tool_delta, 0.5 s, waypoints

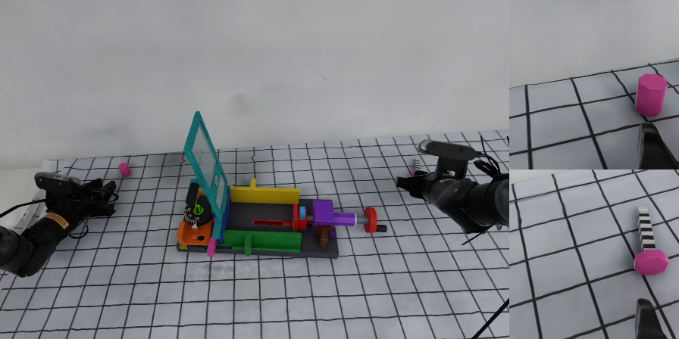R 351 521 445, 23 63 74, 96 0 -29, 31. L -366 539 474, 25 26 93, 96 0 -26, 28. Camera 577, -3 72 69, 100 4 0

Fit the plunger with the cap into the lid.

R503499564499503501501 L501501565501500499501
